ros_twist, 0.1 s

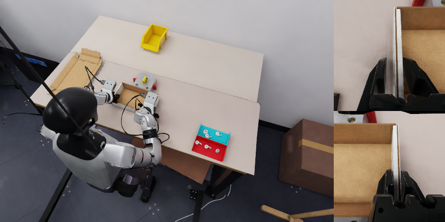R 334 -85 26, 68 2 -73, 1 -100 -2, 9. L 334 128 23, 68 1 -74, 2 -100 -1, 26. Camera -145 -360 937, 46 19 -86, 38 -92 0

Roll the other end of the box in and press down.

right_twist: {linear: {x: -0.043, y: 0.003, z: 0.000}, angular: {x: 0.01, y: 0.01, z: 0.04}}
right_gripper: {position: 0.000}
left_twist: {linear: {x: 0.004, y: 0.003, z: 0.002}, angular: {x: 0.02, y: -0.03, z: -0.01}}
left_gripper: {position: 0.038}
